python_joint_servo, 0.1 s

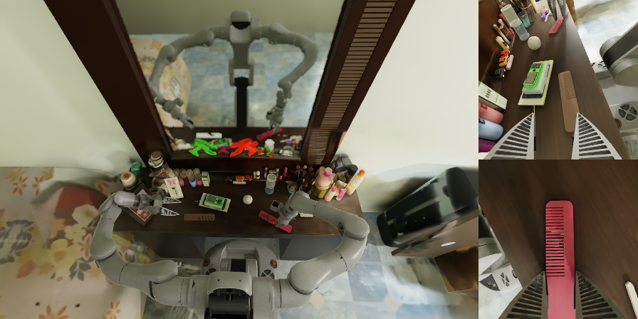R joints 16 -65 -112 -114 61 -57 16, 430 -240 22, 7 15 -99, 87 -49 -1, 41. L joints 21 79 73 -64 -35 -43 -69, 469 351 128, 16 -67 -72, -95 9 -30, 59. Camera -91 -46 1468, 56 3 -83, 2 -100 -2
right.servo_j([0.283, -1.136, -1.958, -1.991, 1.065, -0.993, 0.278])
right.gripper.move(0.041)
left.servo_j([0.363, 1.379, 1.276, -1.118, -0.608, -0.746, -1.208])
left.gripper.move(0.059)

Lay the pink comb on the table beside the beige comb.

right.servo_j([0.299, -1.065, -1.922, -2.011, 1.121, -1.047, 0.249])
right.gripper.move(0.027)
left.servo_j([0.363, 1.387, 1.275, -1.121, -0.615, -0.749, -1.211])
left.gripper.move(0.060)
